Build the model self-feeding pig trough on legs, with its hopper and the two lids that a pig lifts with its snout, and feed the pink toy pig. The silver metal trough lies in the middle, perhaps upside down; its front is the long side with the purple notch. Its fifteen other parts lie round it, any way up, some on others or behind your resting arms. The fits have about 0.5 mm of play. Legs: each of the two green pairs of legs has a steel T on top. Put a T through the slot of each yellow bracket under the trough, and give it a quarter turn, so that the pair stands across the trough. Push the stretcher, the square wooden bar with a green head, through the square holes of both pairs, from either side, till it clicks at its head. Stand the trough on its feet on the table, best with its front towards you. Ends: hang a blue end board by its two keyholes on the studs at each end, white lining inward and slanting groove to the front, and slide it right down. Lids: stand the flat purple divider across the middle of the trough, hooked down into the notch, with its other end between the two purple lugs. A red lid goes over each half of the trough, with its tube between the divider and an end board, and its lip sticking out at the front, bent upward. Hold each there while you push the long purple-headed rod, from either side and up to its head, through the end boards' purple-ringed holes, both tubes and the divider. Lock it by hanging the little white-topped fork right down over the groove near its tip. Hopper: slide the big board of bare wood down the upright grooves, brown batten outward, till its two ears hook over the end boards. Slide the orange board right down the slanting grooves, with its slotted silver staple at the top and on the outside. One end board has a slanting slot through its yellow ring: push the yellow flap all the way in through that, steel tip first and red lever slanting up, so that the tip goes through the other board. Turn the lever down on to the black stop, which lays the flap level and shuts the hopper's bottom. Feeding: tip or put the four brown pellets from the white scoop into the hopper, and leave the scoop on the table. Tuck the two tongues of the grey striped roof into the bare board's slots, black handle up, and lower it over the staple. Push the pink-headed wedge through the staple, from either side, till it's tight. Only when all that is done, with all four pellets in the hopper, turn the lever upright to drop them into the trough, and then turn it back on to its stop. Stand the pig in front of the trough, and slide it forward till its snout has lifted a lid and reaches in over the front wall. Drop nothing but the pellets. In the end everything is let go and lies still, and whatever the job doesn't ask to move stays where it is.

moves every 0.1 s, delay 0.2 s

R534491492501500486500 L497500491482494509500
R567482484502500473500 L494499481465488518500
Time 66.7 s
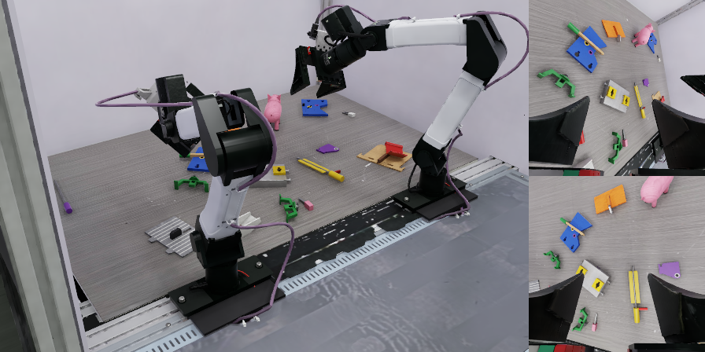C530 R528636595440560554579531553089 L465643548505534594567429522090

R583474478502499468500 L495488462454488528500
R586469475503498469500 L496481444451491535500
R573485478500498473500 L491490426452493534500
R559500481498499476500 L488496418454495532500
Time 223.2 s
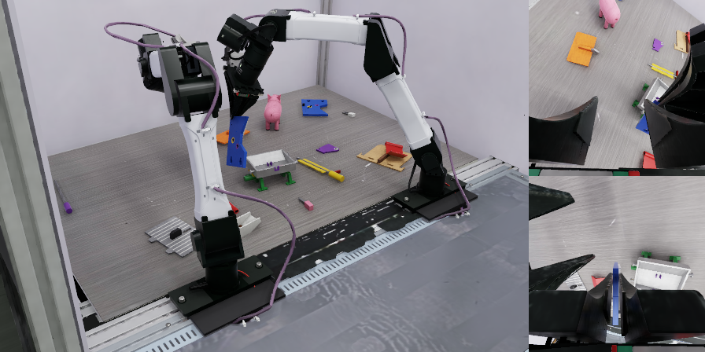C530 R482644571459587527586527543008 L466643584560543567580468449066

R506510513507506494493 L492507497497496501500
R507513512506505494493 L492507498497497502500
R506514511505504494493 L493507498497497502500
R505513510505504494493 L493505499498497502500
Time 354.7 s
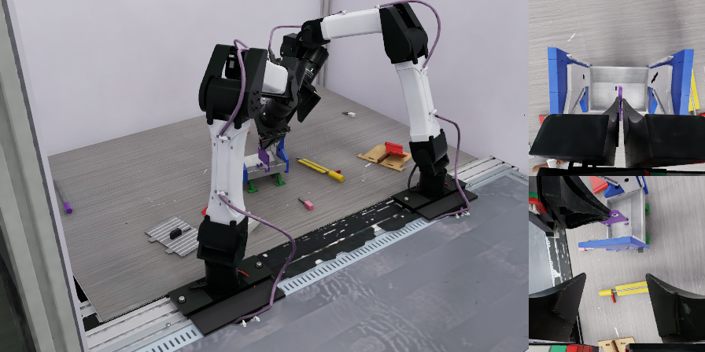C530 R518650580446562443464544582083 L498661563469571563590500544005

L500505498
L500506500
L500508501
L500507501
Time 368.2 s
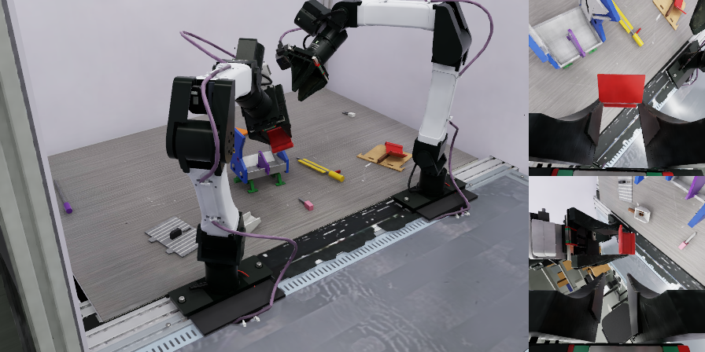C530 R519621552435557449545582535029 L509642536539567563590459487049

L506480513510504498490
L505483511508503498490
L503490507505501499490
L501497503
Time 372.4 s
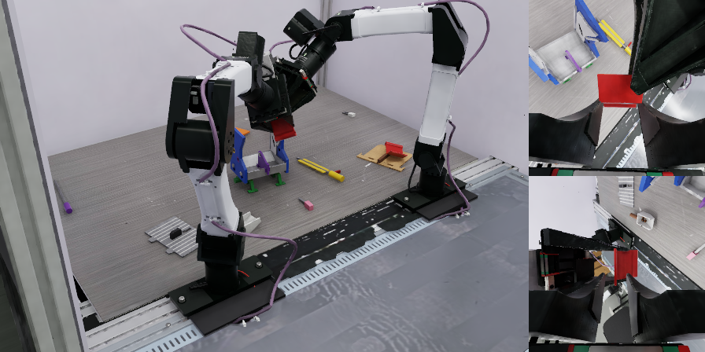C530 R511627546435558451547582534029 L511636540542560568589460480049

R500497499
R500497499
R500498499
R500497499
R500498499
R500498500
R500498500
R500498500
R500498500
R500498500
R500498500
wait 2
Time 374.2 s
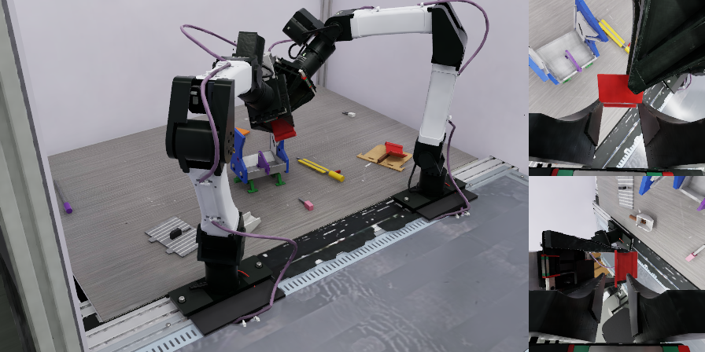C530 R511627546434557451546582534018 L511636540542560568589460480049

hold
hold
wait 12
L500500500500500500532
L500500500500500500532
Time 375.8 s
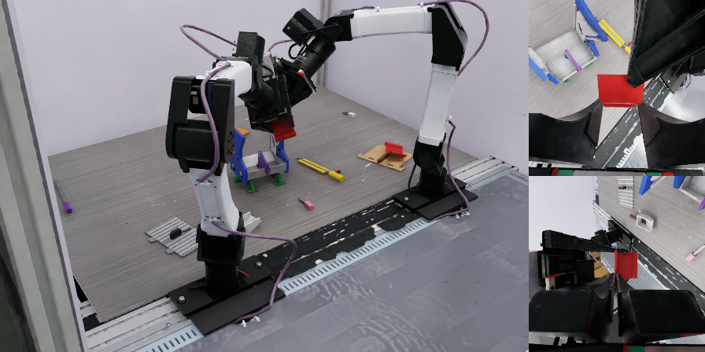C530 R511627546434557451546582534002 L511636540542560568589459480049

L500500500500501500530
hold
R499502502
R499502502
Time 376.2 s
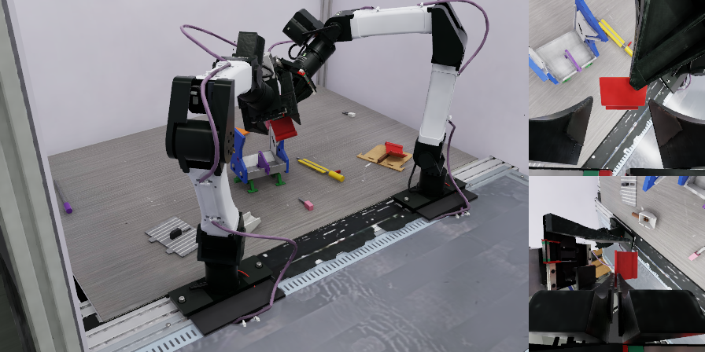C530 R511627545435556449545583533002 L511636540542560568589459480080

R499502502
R499502503 L495497496500500500500
R499502503 L491494492499499501500
R499502503 L490492485
R499502502 L488488479498499501500
L488479472499501500500
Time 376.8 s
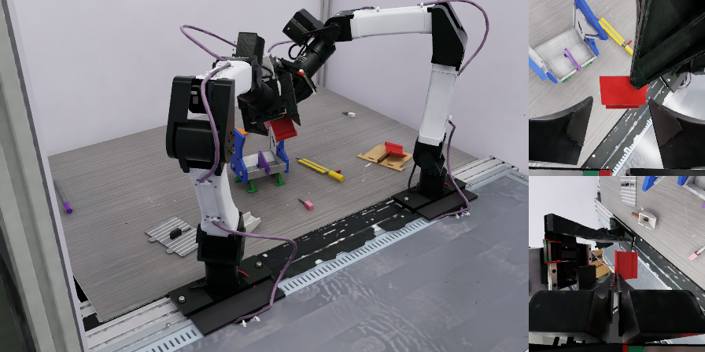C530 R511627545435556449545583533002 L510637539542562566589459481080

L487474468498502500500
L479466476497501502500
L471459485496500504500
L452462501495495507492
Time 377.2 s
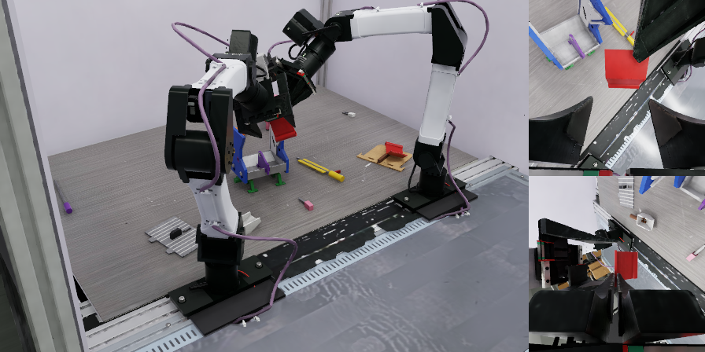C530 R511627546435557451546582534002 L506633532542564565590459482080

L438473510492492510492
L424491517489488513489
L417501521488487515494
L416509519488488514491
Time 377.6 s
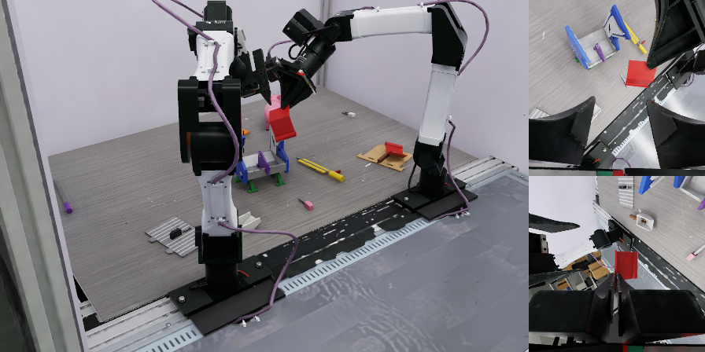C530 R511627546434557451546582534002 L488622537529569567594466494072

L415512518488489514494
L415516512488490513491
L415519508488491512494
L416523501488491511490
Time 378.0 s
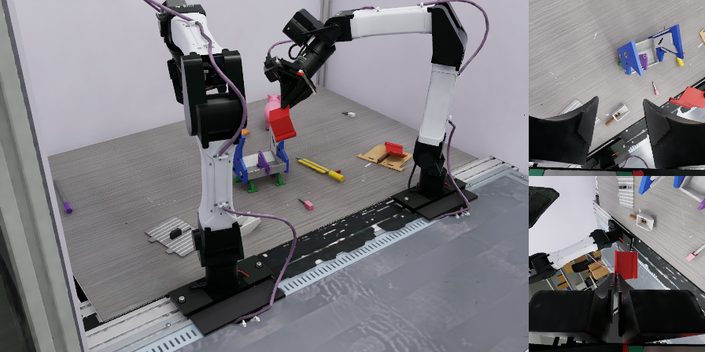C530 R511627546434557451546582534002 L461627546512579560596476512062

L416525497487491510494
L418528491487492509490
L419529488487492508494
L421533481487493506490
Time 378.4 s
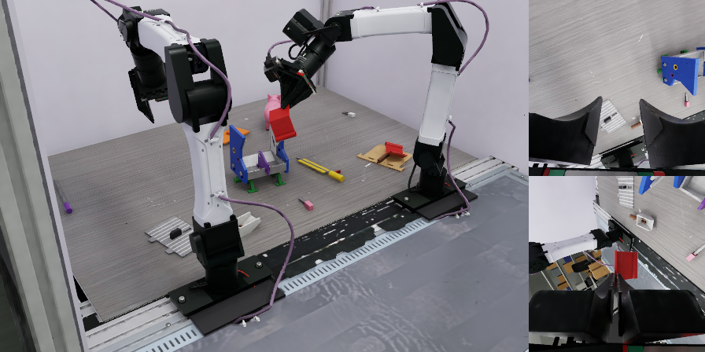C530 R511627546434557451546582534002 L435637548500586550596485525052

L423534477486493506494
L426536471486494505493
L429538467486494504500
L433536467488495504500
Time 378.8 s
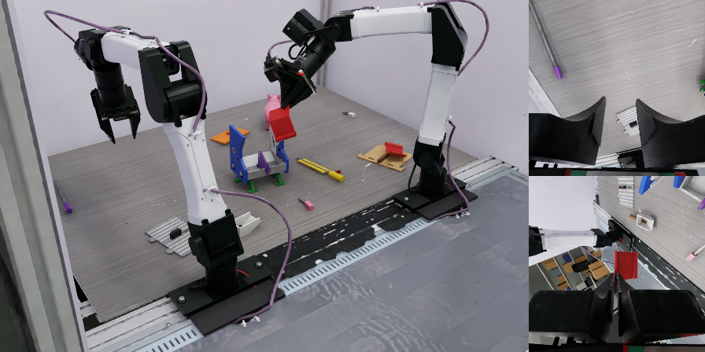C530 R511627546434557451546582534002 L411650543493592538593492535042

L435533468490495505500
L445528470492496504500
L453524472493497504500
L460521476495497503500
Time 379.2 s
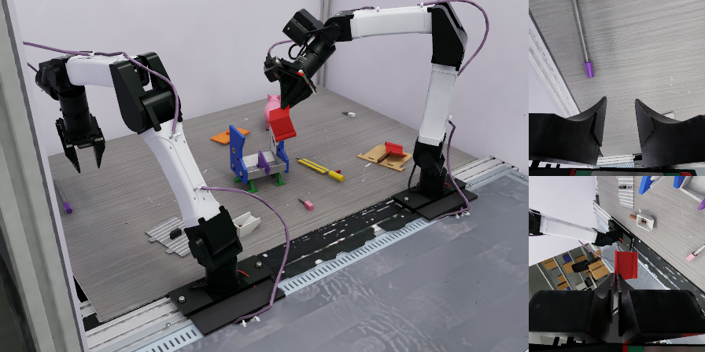C530 R511627546434557451546582534002 L392665533491596527591497542041

L463520478496497502500
L477520490497499501500
L490521500497501501500
L498512504498502501500
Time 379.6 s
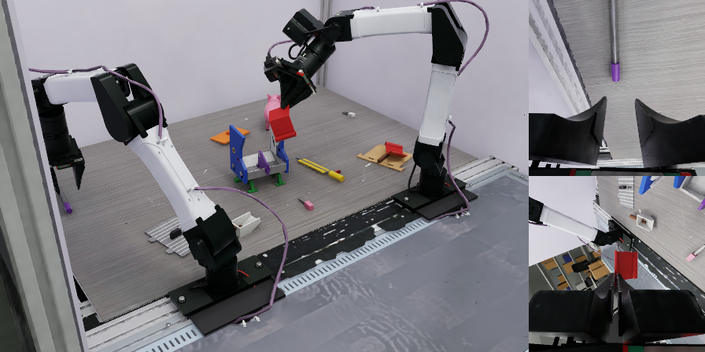C530 R511627546434557451546582534002 L382674526491597522589498545041

L500505504
L501502502
L502502499
L502502498
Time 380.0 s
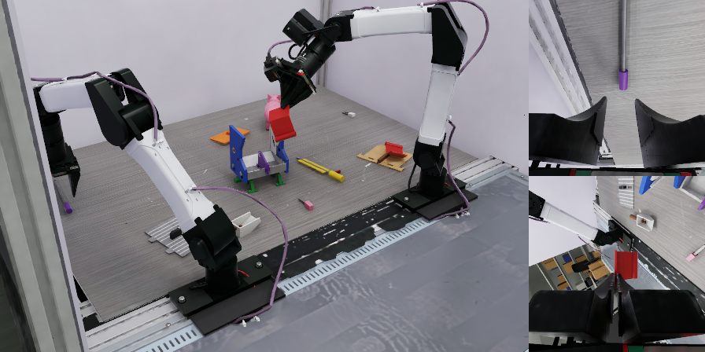C530 R511627546434557451546582534002 L381677527490597523589498545041

L502502498
L502502498
L503502498
L503502498
L503501498
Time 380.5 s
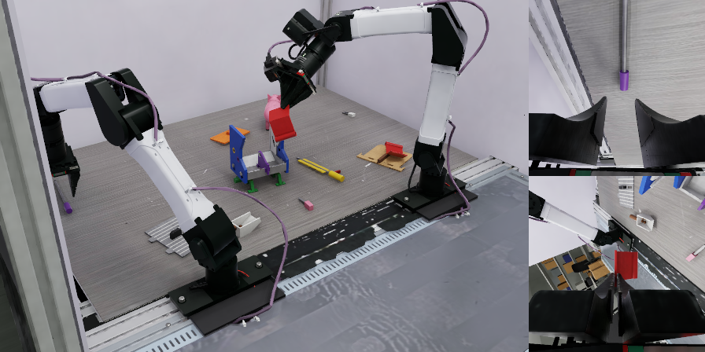C530 R511627546434557451546582534002 L381677527490597522590499544041

L502501499
hold
L502500499
hold
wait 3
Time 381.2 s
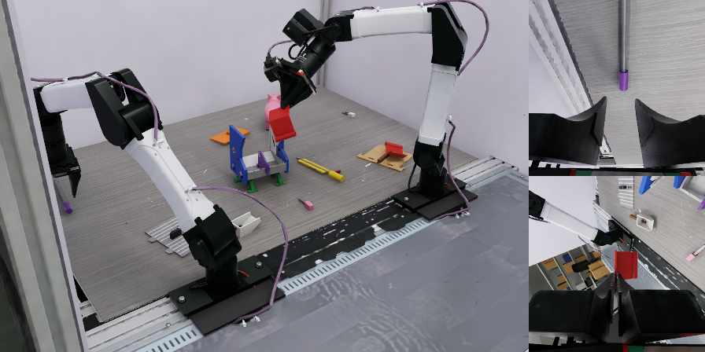C530 R511627546434557451546582534002 L381677527490597521590499544041

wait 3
L499506503500498500500
L499511504500496500500
L499515506499495500500
L498513505500495500500
